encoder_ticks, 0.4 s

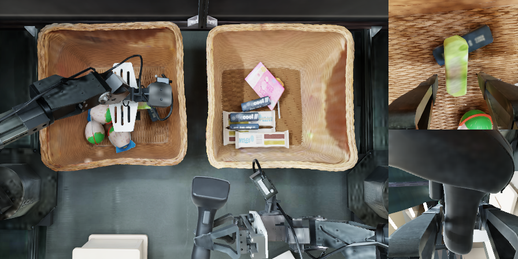R joints 8 -2 47 13 -45 82, -53 9 240, -1 100 -2, -1 -2 -100, 37. L joints 38 10 26 -7 47 40, 216 166 42, 0 -16 -99, -100 -3 1, 43. Camera 115 20 801, 5 0 -100, 1 -100 0
2143,2023,2580,2191,1532,2980,37,2482,2159,2347,1967,2581,2501,43

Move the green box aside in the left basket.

2143,2023,2580,2191,1532,2980,0,2482,2190,2364,1962,2534,2510,43
